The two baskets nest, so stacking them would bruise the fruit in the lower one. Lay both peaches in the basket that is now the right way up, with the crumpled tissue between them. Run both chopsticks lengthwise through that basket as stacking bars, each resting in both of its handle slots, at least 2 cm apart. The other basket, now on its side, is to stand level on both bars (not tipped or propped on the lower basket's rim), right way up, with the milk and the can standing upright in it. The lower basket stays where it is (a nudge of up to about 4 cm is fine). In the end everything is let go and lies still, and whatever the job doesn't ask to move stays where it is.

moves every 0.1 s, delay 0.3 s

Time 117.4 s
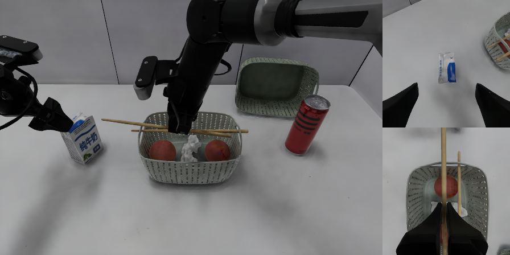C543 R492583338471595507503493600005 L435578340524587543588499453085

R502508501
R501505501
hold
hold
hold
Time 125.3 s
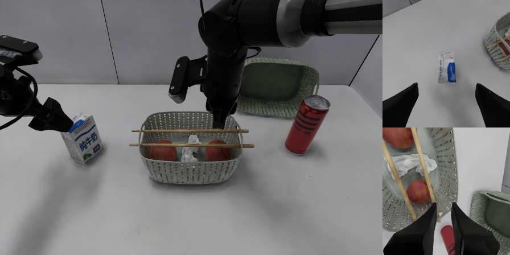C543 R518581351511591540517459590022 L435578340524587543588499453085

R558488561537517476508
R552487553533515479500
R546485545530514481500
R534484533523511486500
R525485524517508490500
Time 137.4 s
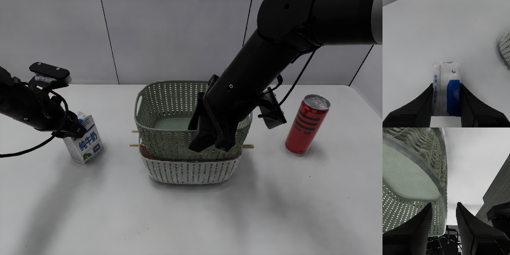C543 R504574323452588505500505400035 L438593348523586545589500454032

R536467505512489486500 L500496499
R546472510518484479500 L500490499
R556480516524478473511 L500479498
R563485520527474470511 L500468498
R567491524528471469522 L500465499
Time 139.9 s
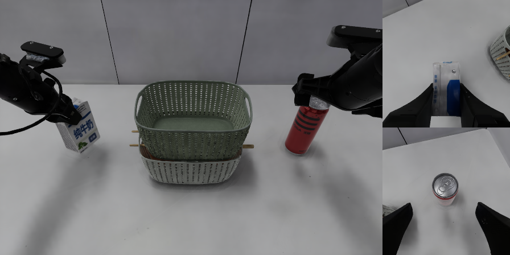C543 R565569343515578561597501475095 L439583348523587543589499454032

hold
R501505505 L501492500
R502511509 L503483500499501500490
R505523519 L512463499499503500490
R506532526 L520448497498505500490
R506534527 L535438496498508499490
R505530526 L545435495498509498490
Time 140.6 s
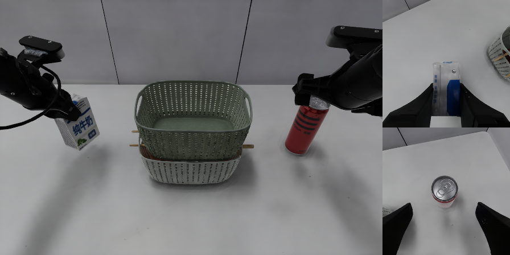C543 R566571345515577561597500477095 L439580348524587543588499453032

R503520521 L553438494499510497490
R502514516 L557442494500510496490
R500507509501502501460 L562449495503511496490
R500503505501502500460 L565457497504512495490
R500501503501502500462 L562473497503513497490
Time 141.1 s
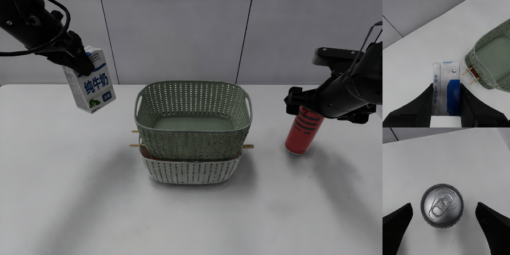C543 R569583353515578561597499477095 L455552348531585541582498442032

R499501503500501501481 L557486497503514499490
R499501502500501501486 L547506495501514502490
R499501501500501501487 L540520494500514504490
R499501501500501501487 L529542492497514507490
R499501501 L523557492496515508490
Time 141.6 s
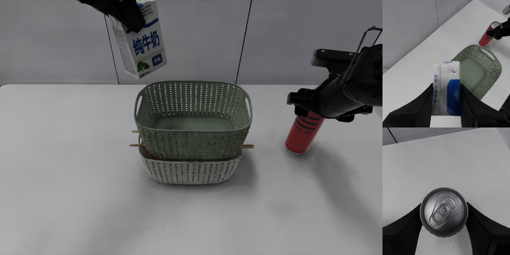C543 R569584355515577561597500476057 L480535346544580540569498428032

R499495501 L515570494495512507490
R499489500 L511577496495509506490
R499478500 L508567498497505503490
R499467500 L506554500498503501490
R499464501 L506538501
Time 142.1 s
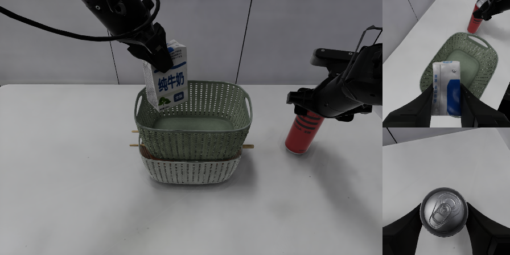C543 R569584355516578561597500476057 L489552342544585528554500416032

R499463503504499500490 L505529501
R499472503504498500490 L503519501
R499479502504498500490 L502513500
R499482502504498500490 L502510499499500500529
R498482503504499500490 L502509499499500500529
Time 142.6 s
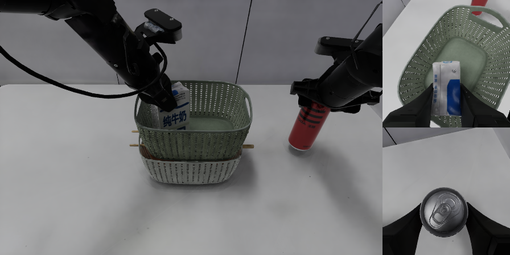C543 R569578355516580558596499474057 L491569342543587525550500414032

R498482504505499500490 L501509499499500501518
R499482504505499500490 L500510497
R498485504504499500490 L500510496
R498490503503499500490 L500510496
R499495501 L500509497
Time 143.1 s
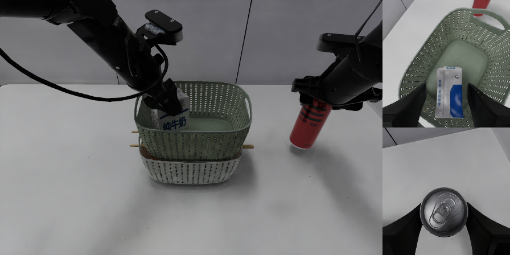C543 R569576354516580558596499474057 L491569343544585527551501414060

L498500497
L496489497
L489476496
L483463495
L467463497
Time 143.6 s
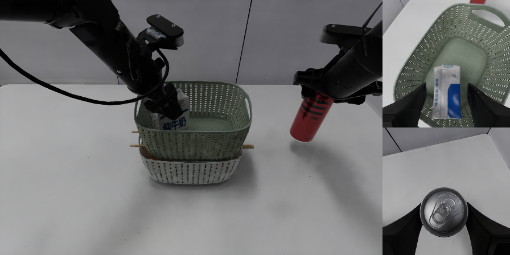C543 R569573355516578560597501474057 L491571342544586525550500413060

L453468499
L447478499
L448484497
L460488496
L472488495
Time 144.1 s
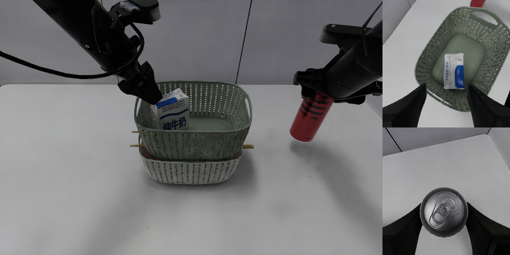C543 R569573355516578561597500474057 L481561341543587525550500414060

L485491495
L494493495
L498495496
L498495496
L498495496
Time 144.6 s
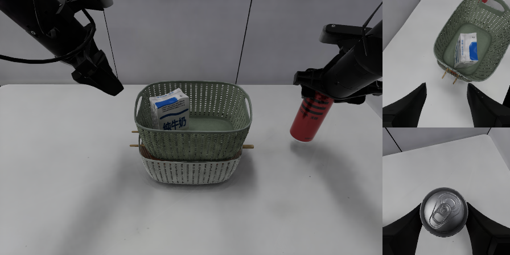C543 R569573355516578560597500474057 L467557341543587525551500414060

L499495496
L499496497
L499498499
hold
hold
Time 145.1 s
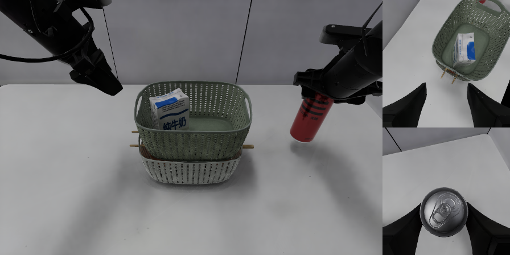C543 R569573355516578560597500474057 L467557340543587525550500413060

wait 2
R497493500500498500490
R495485499
R484466496500495500490
R476451493500494500490
R464439489500490501490
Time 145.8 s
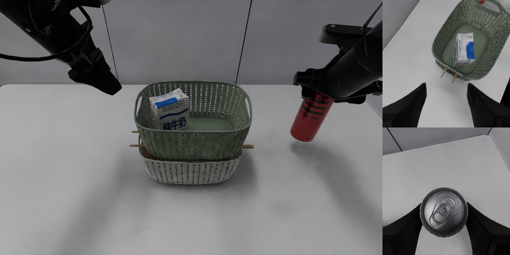C543 R569573355515578561597499476057 L467556340544587525550499413060

R457435487500488501490
R450438484499485501490
R446441483499484501490
R441447482498482501490
R437452482498482501490
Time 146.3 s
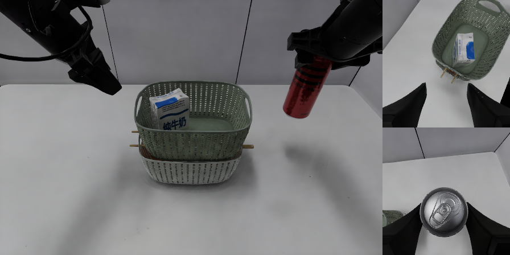C543 R556551353507577564599499490057 L467556340544587525550499413060

R437467483498482501490
R438483485497484500490
R446506489496487500490
R453520491497490500490
R463539494497493500490
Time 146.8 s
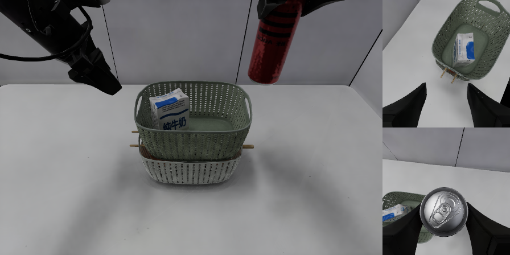C543 R531528346490575565599500516057 L467556340544587525550499413060

R469552497498495501490
R478563501499497501490
R484567503499498501490
R490557504
R493545504
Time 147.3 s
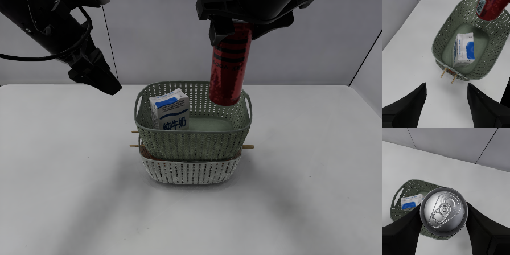C543 R515539341482578560596499530057 L467556340544587525550499413060

R495531504
R496523504
R497515503
R498509503
R498506502500501500527
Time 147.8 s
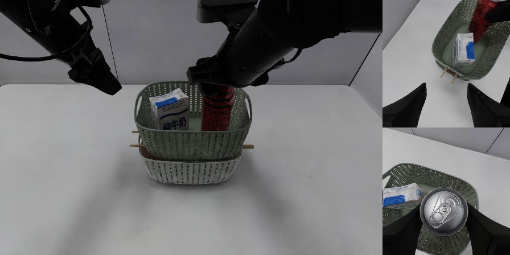C543 R513559341481578560595500531057 L467556340544587525550499413060

R498505502500501500527
R499505501499501500518
R501508500497501499500
R501508499497501499500
R502509499497501499500
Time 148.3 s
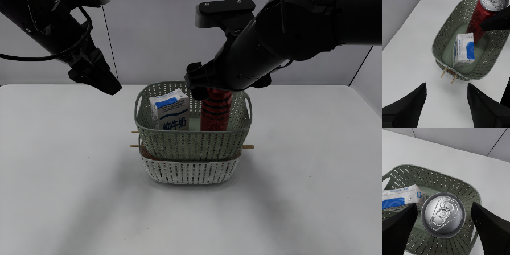C543 R512560342479576562595500532081 L467556340544587525550499413060

R502509499497501499500
R503502494
R505494490
R511481482
R515469474
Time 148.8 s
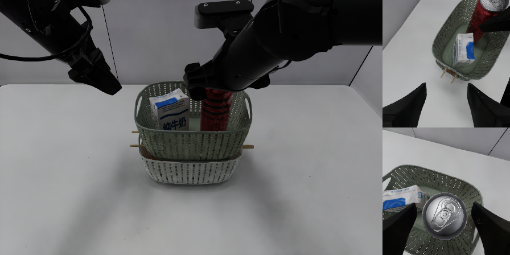C543 R511561342479577561595501532082 L467556340544587525550499413060

R527467474
R537471477
R542479482
R545483486
R536488489
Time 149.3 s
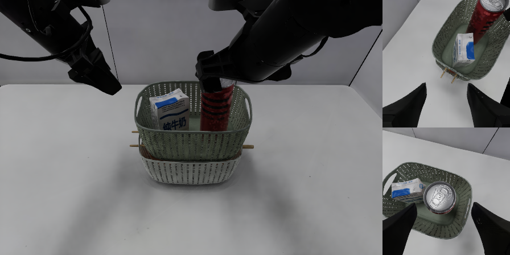C543 R517552335479577560595501531082 L467556340544587525550499413060

R526490491
R514495494
R508498496
R505500497
R504500497
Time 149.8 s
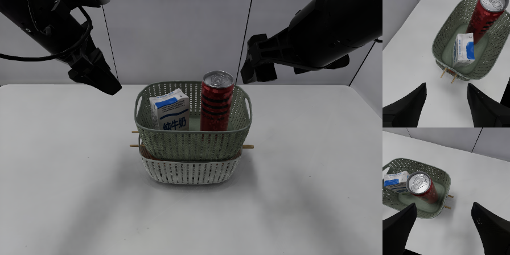C543 R530545331479577560595501531082 L467556340544587525550499413060

R504500498
R504499498
R503499498
R502500499
hold
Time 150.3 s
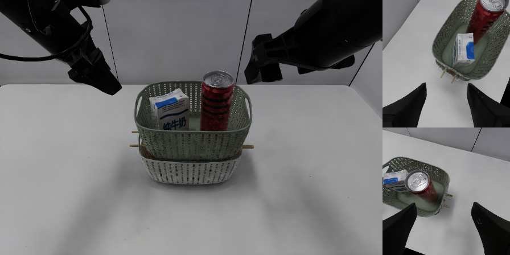C543 R531545330479577560595501532082 L467556340544587525550499413060

hold
hold
hold
hold
hold
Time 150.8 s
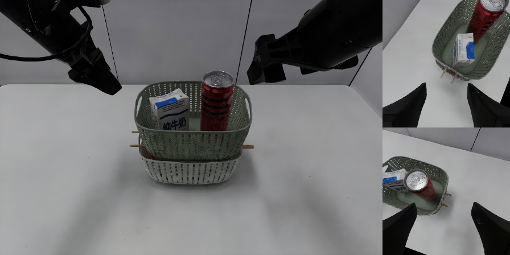C543 R532545330480578560595501531082 L467556340544587525550499413060

hold
hold
hold
hold
hold
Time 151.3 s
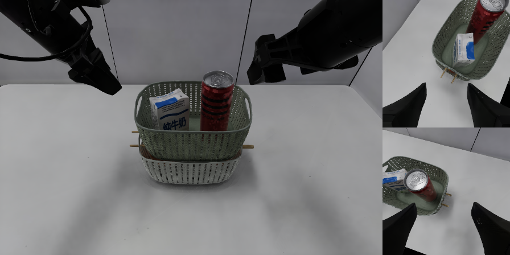C543 R532545330480578560595501531082 L467556340544587525550499413060

hold
hold
hold
hold
hold
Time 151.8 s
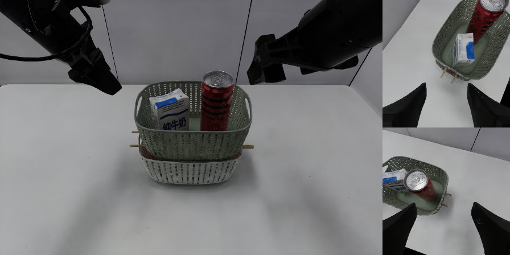C543 R532545330480578560595501531082 L467556340544587525550499413060

done
